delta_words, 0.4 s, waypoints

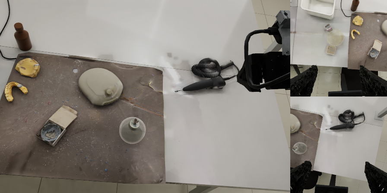R 313 410 308, -7 90 43, 99 1 15, 94. L -353 409 243, -1 89 45, 100 1 2, 72. Camera 699, 14 86 50, 99 -16 0

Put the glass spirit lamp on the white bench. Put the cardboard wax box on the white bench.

R left 121 down 96 near 23 tipaway 5 ccw 13 tipleft 1 L right 115 down 114 away 5 tipaway 6 cw 15 tipright 1 open 1
